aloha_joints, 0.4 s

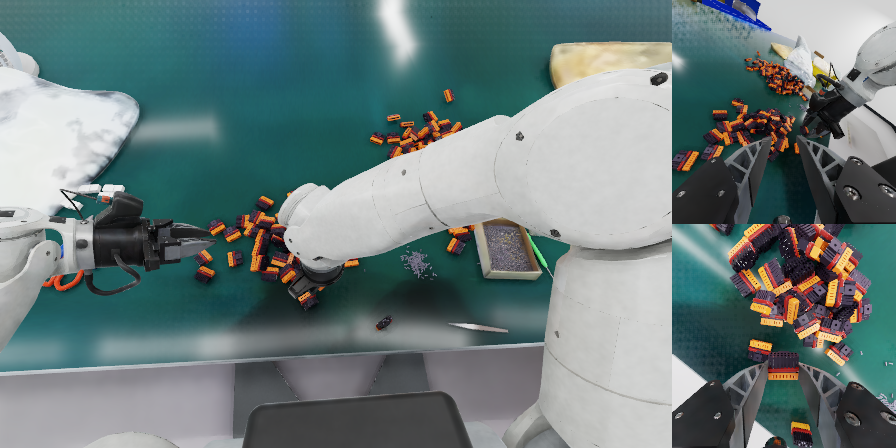R joints -136 91 132 -110 165 33 -21, 308 23 64, 3 4 -100, 69 -72 -1, 32. L joints 134 -7 -130 -107 -74 35 -56, 356 227 182, 24 -85 -47, -76 -46 45, 31. Camera 85 10 713, 48 -3 -88, -6 -100 0
[2.345, -0.128, -2.261, -1.863, -1.297, 0.617, -0.984, 0.39, -2.368, 1.583, 2.295, -1.923, 2.878, 0.575, -0.358, 0.41]

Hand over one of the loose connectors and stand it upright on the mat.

[2.239, 0.213, -1.899, -1.929, -1.669, 0.709, -0.769, 0.38, -2.368, 1.583, 2.295, -1.923, 2.878, 0.575, -0.358, 0.31]
